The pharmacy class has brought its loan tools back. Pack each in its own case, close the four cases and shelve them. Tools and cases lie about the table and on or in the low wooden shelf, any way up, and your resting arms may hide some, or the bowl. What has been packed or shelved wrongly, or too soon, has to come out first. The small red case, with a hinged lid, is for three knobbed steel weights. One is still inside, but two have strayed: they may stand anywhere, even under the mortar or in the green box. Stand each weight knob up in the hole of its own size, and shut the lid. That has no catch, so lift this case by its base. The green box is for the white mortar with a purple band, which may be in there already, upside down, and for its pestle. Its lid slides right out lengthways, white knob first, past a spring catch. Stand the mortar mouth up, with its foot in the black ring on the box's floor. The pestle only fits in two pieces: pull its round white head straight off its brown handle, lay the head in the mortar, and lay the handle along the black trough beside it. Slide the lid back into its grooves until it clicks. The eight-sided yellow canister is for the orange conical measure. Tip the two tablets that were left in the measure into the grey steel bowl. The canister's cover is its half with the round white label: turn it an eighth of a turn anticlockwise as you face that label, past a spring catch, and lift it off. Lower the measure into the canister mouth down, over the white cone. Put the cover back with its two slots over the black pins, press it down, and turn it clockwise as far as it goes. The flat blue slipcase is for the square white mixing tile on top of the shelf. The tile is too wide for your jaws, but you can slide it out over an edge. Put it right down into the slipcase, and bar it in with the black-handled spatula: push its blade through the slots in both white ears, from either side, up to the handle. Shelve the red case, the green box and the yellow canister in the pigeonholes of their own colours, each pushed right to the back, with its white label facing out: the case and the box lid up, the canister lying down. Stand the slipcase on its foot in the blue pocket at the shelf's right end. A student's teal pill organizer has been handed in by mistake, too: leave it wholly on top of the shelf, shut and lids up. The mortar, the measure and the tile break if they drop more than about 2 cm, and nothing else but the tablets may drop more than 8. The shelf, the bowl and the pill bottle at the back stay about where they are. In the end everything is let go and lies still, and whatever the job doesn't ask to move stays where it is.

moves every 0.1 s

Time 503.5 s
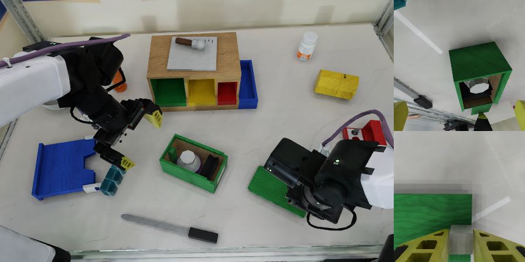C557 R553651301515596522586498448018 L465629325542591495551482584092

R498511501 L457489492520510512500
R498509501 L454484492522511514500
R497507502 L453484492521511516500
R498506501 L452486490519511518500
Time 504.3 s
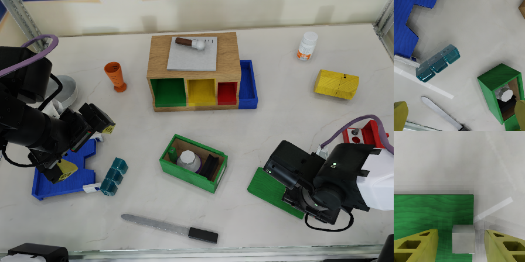C557 R553653302514596522585499448038 L440618317520593530570465562092

R493475493 L463492489508507518500
R491466493 L466494491505505517500
R493462491499501500500 L467495492504505516500
R482468496497500498500 L470495493504503515500
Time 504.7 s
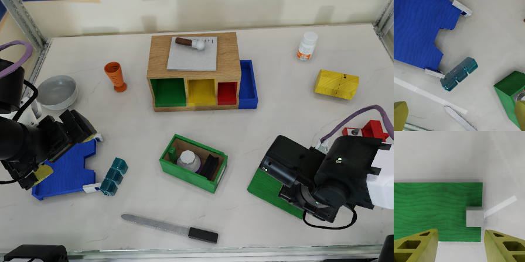C557 R548645302511596524585503448038 L432615314509593536577470556092

R473477503496499498500 L475494493504503513500
R471488506495499497500 L481496495502502511500
R468491506495499497506 L482498497501501509500
R464487505495498499506 L483498497501500508500
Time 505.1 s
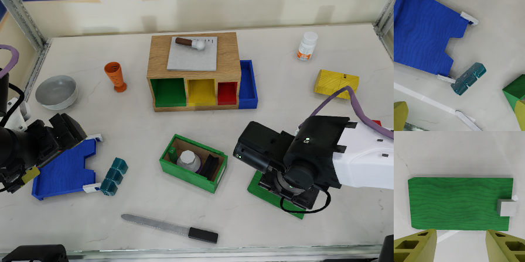C557 R540642306513596523586501449040 L428613312504592540580473553092

R460484506495498500500 L483497498501499508500
R460485505495498500500 L486498498501499507500
R462486503494498499500 L488499500500499506500
R463487501493498499500 L490500500500499505500
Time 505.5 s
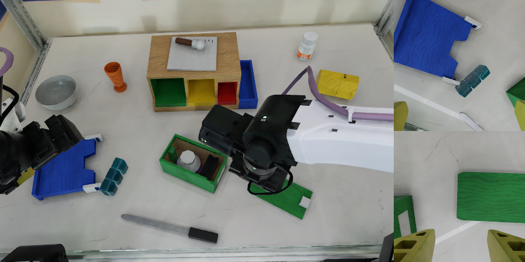C557 R524637313511597524587502451043 L426613311502591541581475553092

R462487501493499499500 L490500501499499504500
R462487501493499498500 L491500501500499504500
R463487500493499498500 L491500501500499504500
R464487499492498498500 L493500501500500503500
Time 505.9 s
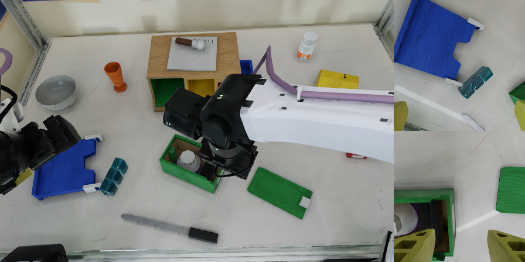C557 R510634318509597523588503453043 L425613311500591541581476553092

R466488499492498497500 L495500501
R469489497492498497500 L497500501
R469490496492498497500
R472491494492498496500
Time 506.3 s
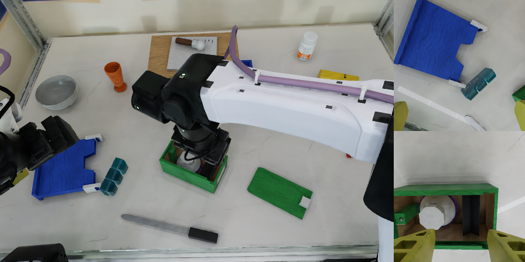C557 R498631323507597522588504453043 L424613311498591541582478553092

R477493493492498496500
R482498491493498496500
R488501490493498496500
R489502490493498496500
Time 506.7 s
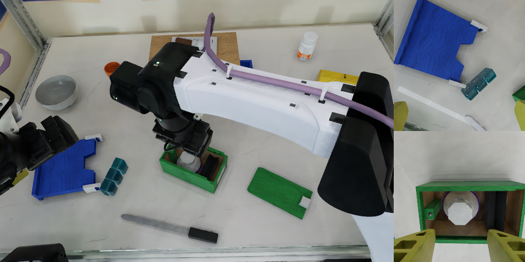C557 R489629327507598521589504454043 L424613311498591541582478553092

R492502488493498497500
R496505487494498497500
R501508486494499497500
R500510487494499497500
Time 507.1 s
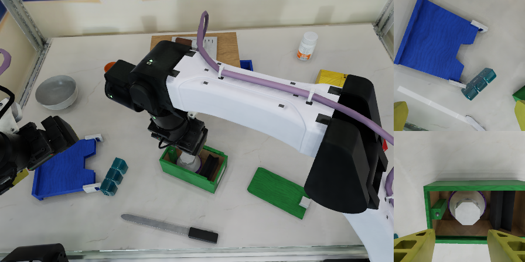C557 R487629328507598520589503454043 L424613311498591541582478553092

R500510487495499498500
R501513488494499497500
R501515488495499497500
R499514489495499499500
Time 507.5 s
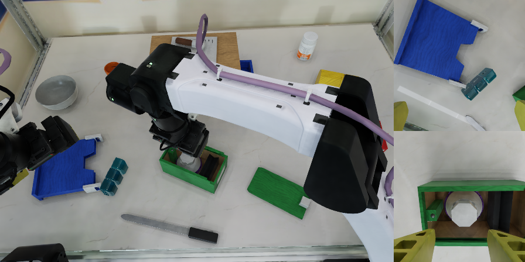C557 R488631327509598519589501454043 L424613311498591541582478553092

R499513490495499499500
R497508491496499500500
R496504492497499501500
R496504492496499500500
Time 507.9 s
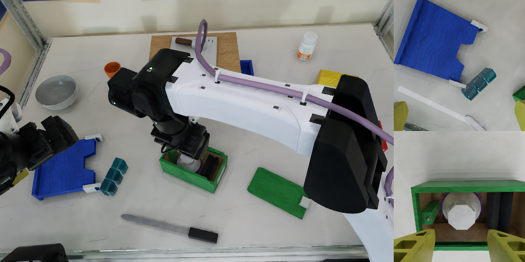C557 R488633327509598518589500454043 L424613311498591541582478553092

R497504491496499500500
R497503491496499500500
R497503492497499500500
R498503493
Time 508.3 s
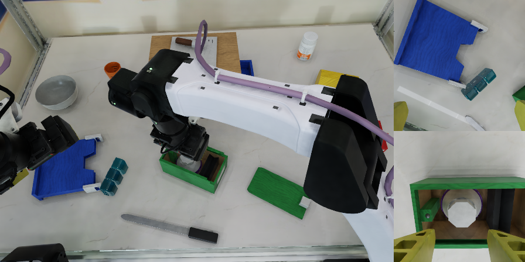C557 R488633326508598516589500454043 L424613311498591541582478553092

R499502495
R500502496
R501501498
hold
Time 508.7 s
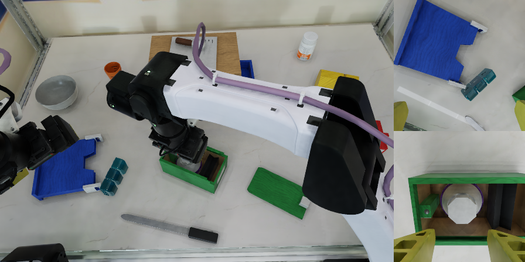C557 R487634325508598515589500455043 L424613311498591541582478553092

hold
R501505501
R500510501500499500500
R500510501
R500512502
R497510504
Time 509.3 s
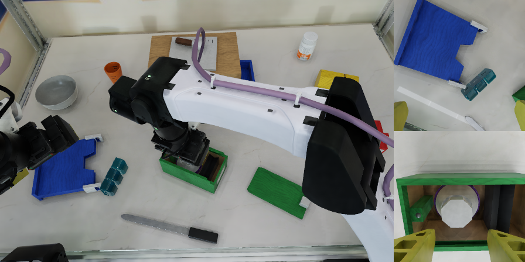C557 R488636324510598514589497455043 L424613311498591541582478553092

R497511505502499502500
R497510505502499503500
R497509505502499503500
R497507506502499503500
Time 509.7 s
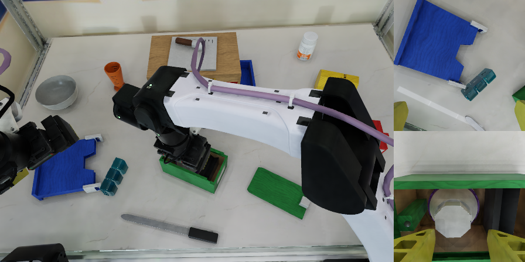C557 R489641324511598514589496455043 L424613311498591541582478553092

R496502507503499503500
R496499506503499503500
R497498506502499503500
R498498505502499503500
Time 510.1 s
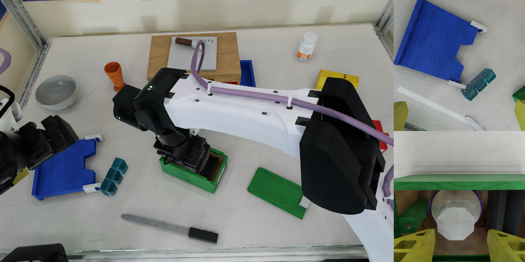C557 R488642324510598514590497456043 L424613311498591541582478553092

R498498505502499502500
R498498505502499502500
R498496505502500503500
R499496505
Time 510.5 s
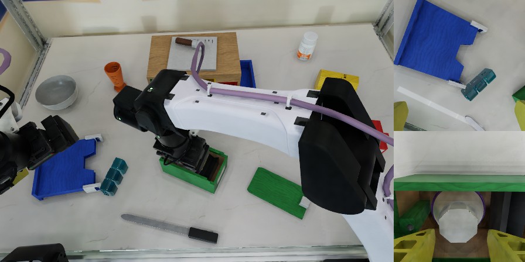C557 R488643324509598515590498457043 L424613311498591541582478553092

R499495503
R499493502
R499493502
R500493502
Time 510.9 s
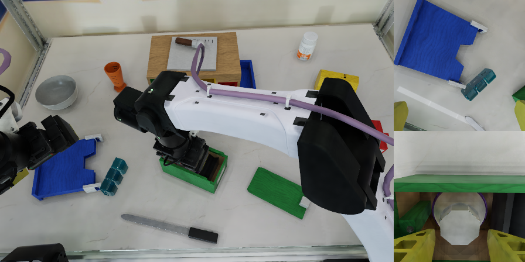C557 R488643324509598515590498457043 L424613311498591541582478553092

R500493502
R500493501
R500495501
R501498501
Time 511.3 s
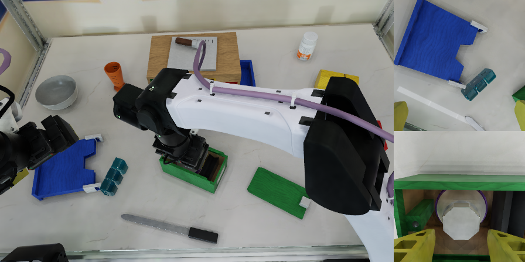C557 R487641325507598516590500457043 L424613311498591541582478553092

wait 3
R501503502
R501505502
R501508503
R501510503
R502512503
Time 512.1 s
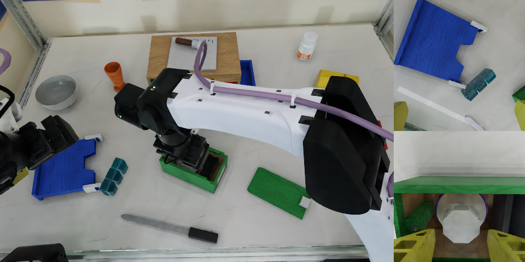C557 R488642325507598516590500456043 L424613311498591541582478553092

R502513503
R501511502
R500508502
R499505502
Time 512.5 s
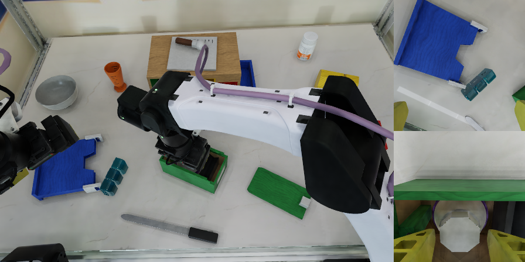C557 R488644325507598516590500456043 L424613311498591541582478553092

R500505501
R500505501
R501504500
R501504500
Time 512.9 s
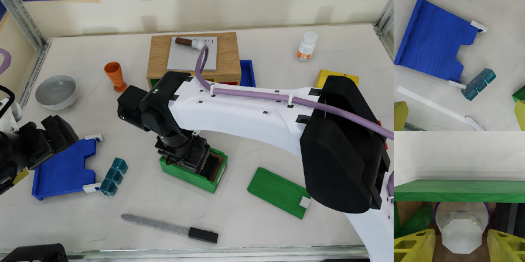C557 R488644326507598516590501457043 L424613311498591541582478553092

R501504500
R501503500
R501503500
R500503500
R500503500
R500503500
R500503500
R500502500
R500502500
R500502500
R500502500
R500502500
hold
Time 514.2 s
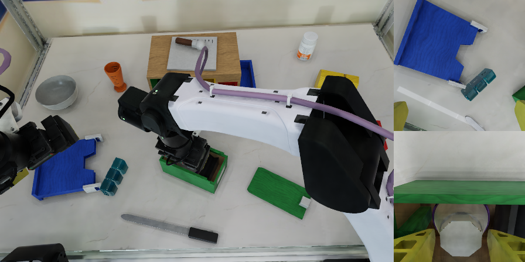C557 R488645326507598516590500457043 L424613311498591541582478553092

hold
hold
R500500500500500500460
R500500500500500500460
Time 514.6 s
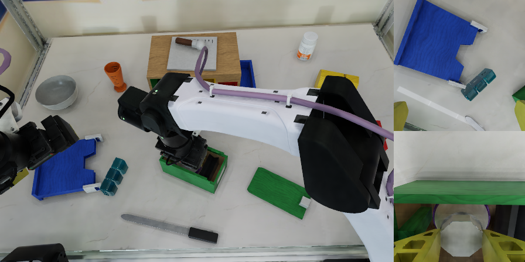C557 R488645326507598516590500457033 L424613311498591541582478553092

R500500500500500500468
R500500500500500500468
R500500500500500500468
R500500500
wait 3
R500488499
R501476499501500501490
R502471499
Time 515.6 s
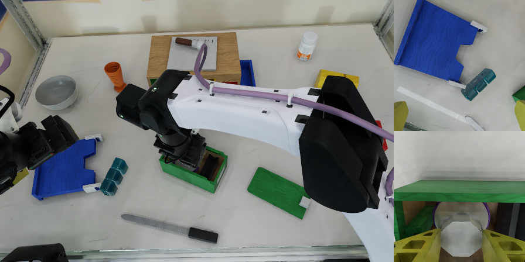C557 R487643326507598517590501457033 L424613311498591541582478553092

R505471497
R506469496 L509496504505500494500
R506466496 L519491508511501487500
R506465496 L526489505514503483500
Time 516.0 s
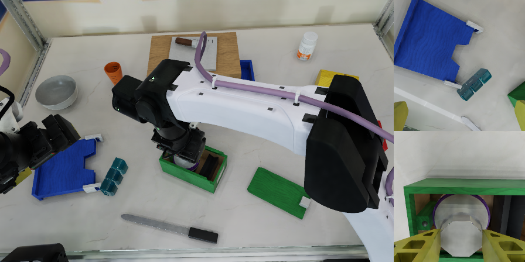C557 R487637327507598517590501457033 L426613312502590544581472552092

R507466495499500499490 L531487501517506480500
R506469495499500500490 L532488497516508480460
R505471495 L533490495514509480460
R504476495498502506490 L535489497514511480460
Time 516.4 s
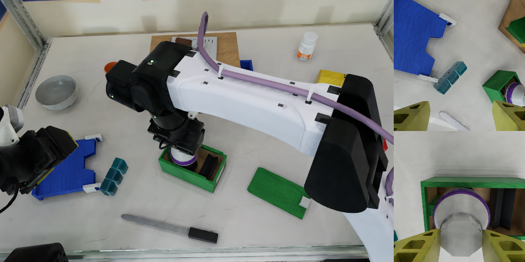C557 R486630327505598518590503457033 L432611310517582555577454545053

R503478495497504511490 L536487499515512479469
R503476494496506518490 L537485500516513478479
R499465494497507526490 L537483501516514477494
R494455495499507533490 L538481501516515477500
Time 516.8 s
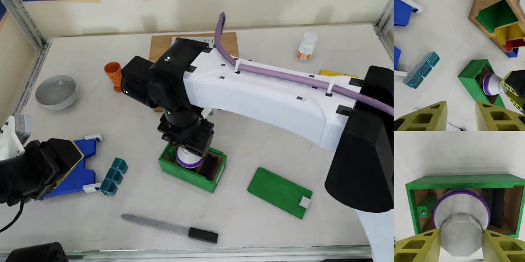C557 R490631326502599513588504453033 L440610309536570562570436532023

R490452495500507536490 L538480500516516477500
R489456494500506537490 L539478499516517477500
R488461494499505537490 L538476498516518478500
R488463493500504537490 L538475498516519478500
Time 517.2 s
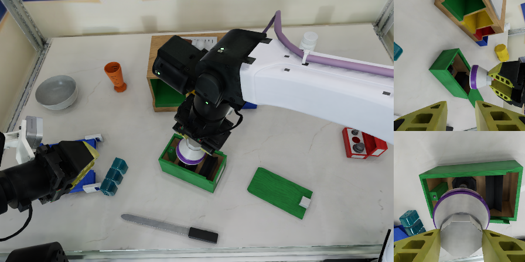C557 R494623324476596512580527446033 L450608309557552563556419516023

R488461494501503538490 L538475496516520479500
R488459493502501539490 L539474494515522480500
R489457493503500540490 L539473493515523481500
R490456493504498540490 L538472493515524482500
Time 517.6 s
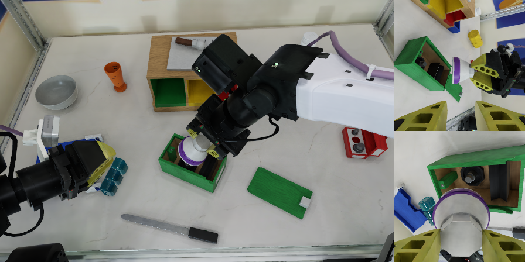C557 R497620321453587513568545442033 L459606308575535556542409501023

R490456492505497540490 L537472492516524482500
R490456491507495540490 L536471491516525483500
R491455490508494541490 L535471490516526484500
R492454490510493541490 L534472490516526486500
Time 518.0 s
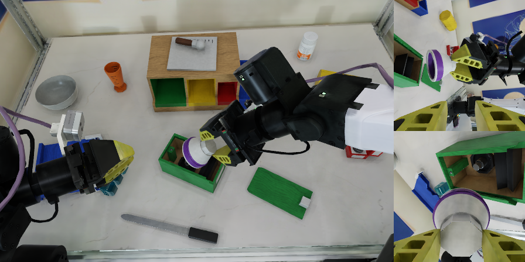C557 R500619319435574515555560442033 L467604307588520544528405487023

R493452490511491541490 L534474489516526487500
R494451490513489540490 L533476490515523489500
R495450489515488539490 L530477491514520491500
R493451490514489532490 L522478492513514493500
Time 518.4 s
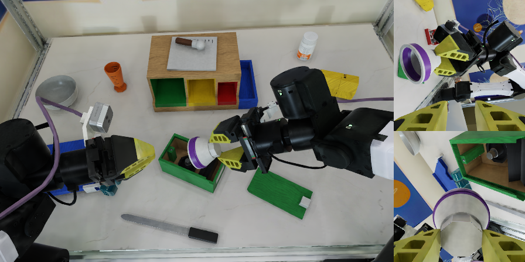C557 R503618317416553515537575446033 L478602307597508524513404477023

R494451488516488532490 L517481493512509495500
R496451488518487532490 L515486494509506497500
R498456488516488528490 L512490495507504498500
R499457487517487527490 L511493498505502499500
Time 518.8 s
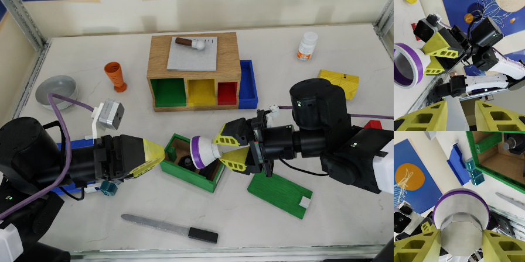C557 R504617316409538514527583451033 L482599305598504517509405471023

R498455487519486527490 L510494501504501499500
R501461486519487525490 L511494500504501499500
R501467485519486523490 L508493501504500499500
R501469485519486522490 L505491501505500499500
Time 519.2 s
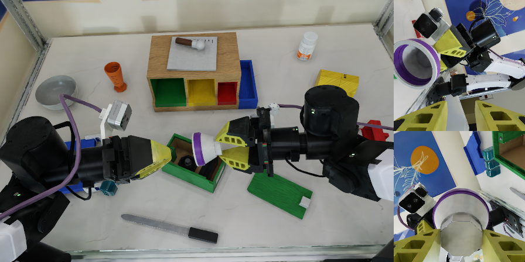C557 R504613316403521511515591461033 L484601305599505516509404473023

R501470486518487520490 L502490501505499498500
R501470486518488518490 L502490501505500498500
R502470486517489516490 L502490500505500498500
R502472486516490514490 L502491500504500499500
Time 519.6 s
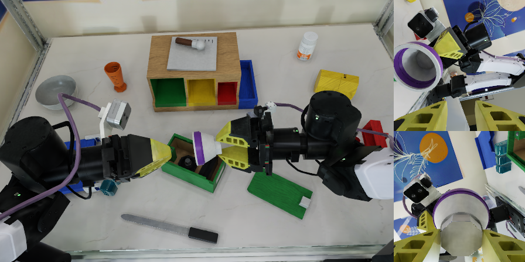C557 R504612316401510507508595469033 L484600305599504516509405471023

R503475486513491511490 L502493500503500499500
R503477485511492509490 L502494499
R503478486510493508490 L501494500
R503481486509494507490 L501495500
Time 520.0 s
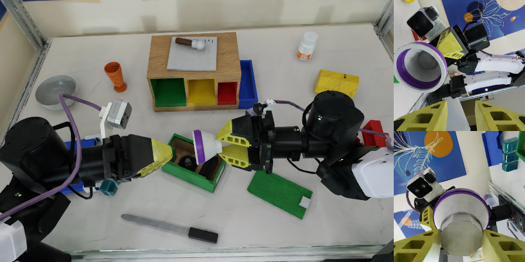C557 R504611316400507505505596473033 L485600305599504516509405470023

R503482487508494506490 L500495500
R502484489507495506490 L500496500
R501484493507497505490 L500496500
R501486495506499504490 L500497500
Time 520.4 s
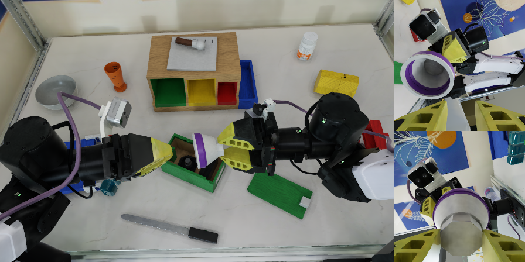C557 R504608313400503500503597477033 L485599305599503516508405469023

R501490498504500503490
R501494499
hold
R500502501
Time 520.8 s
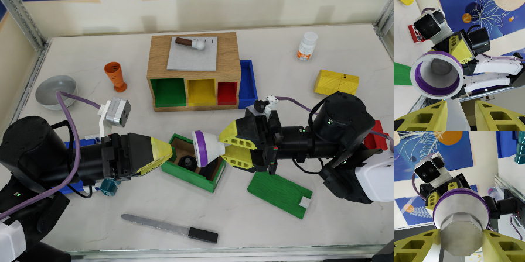C557 R504606312400500500500598480033 L485598305599503516508405469023

R500502501
R499502501
R499502501
R499502501
R500502501
R500502501
R500502501
hold
L508500502501500500500
L516499505
L521500507
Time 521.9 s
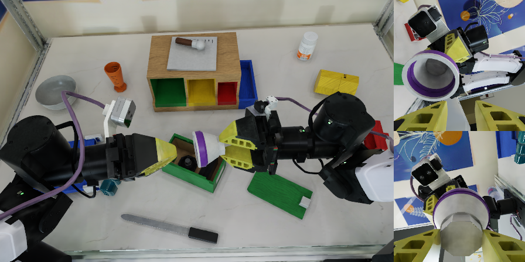C557 R504606312400500500500598480033 L488598304599503514507406468023

L519500509501499500500
L514501510
L511499508502498499500
L510498507502498499500
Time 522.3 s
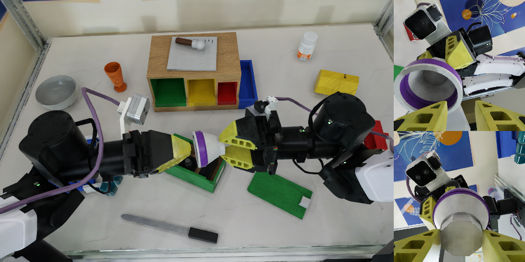C557 R504606312400500500500598480033 L493599306599504514508405469023

L510500506
L507500505
L507500505
L507501505
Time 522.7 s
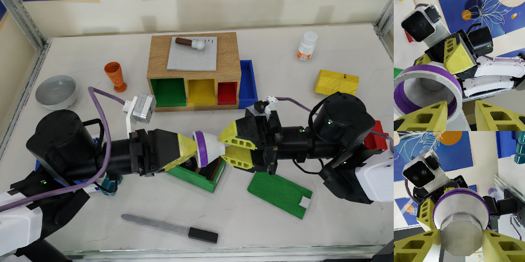C557 R504606312400500500500598480033 L495598306599503514508405468023

L509501504
L506502504
L503501504
L502501504
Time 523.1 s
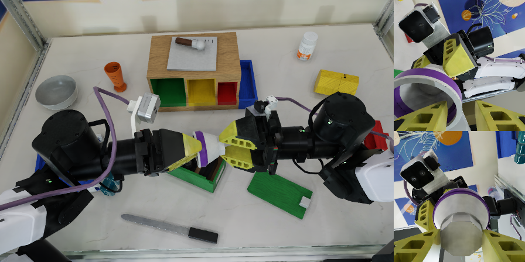C557 R504606312400500500500598480033 L497599306599503514508406468023

L501501504
L501501503
L501501503
L501501502
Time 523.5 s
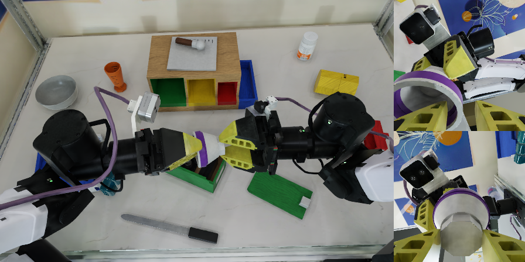C557 R504606312400501500501598480033 L497599307599503515508406468023

hold
hold
hold
hold
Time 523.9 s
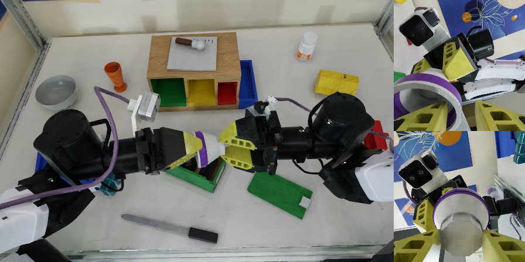C557 R504606312400501500501598479033 L497599307599503515508406468023

hold
L500501500500501501477
L500501500500501501477
L500499500500501500493
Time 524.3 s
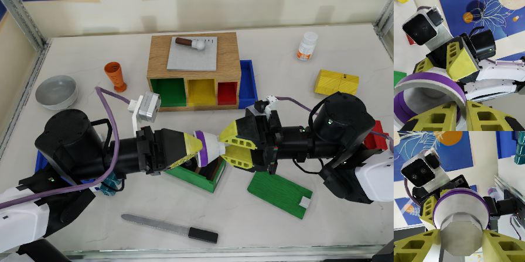C557 R504606312400500500500598480033 L497599308599504516508405469007

L500499499501501500494
L500499499501501500494
L500499499501501500494
R499501500499500499520
R499501500499500499520
R508501498498499499518
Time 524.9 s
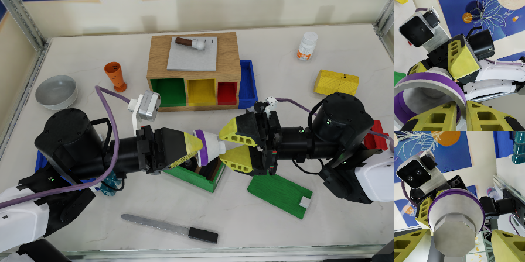C557 R504607312400501500501598478051 L497599308599503516508405469007

R516498497
R523496496 L500501498
R527495492502497501500
R523494489502495501500 L490508503498495505494
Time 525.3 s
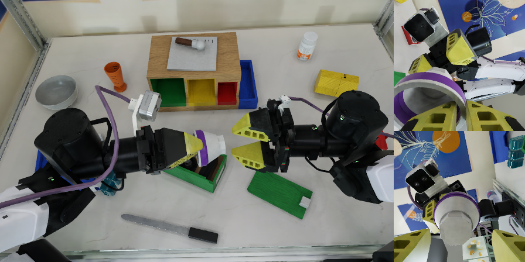C557 R511607315400502504501597476051 L497599307599504515508406468007

R519496489502495501500 L480514508495490511494
R515498488502495500500 L474517508492486514494
R514500489502496500500 L472519509489483516494
R505504493498499497500 L473525509485482518494
